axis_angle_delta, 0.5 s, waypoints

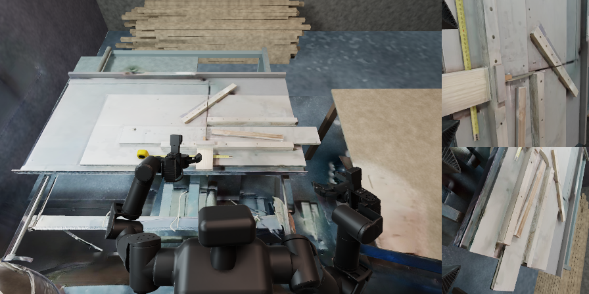R 377 -433 259, 77 31 -56, 39 -92 3, 108. L 530 166 197, 72 -18 -67, -15 -98 10, 108. Camera -108 4 1191, 56 0 -83, 1 -100 0

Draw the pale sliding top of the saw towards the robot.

left position: 1.8 -6.8 -5.9; rotation: 0.29 0.92 0.26 27.6
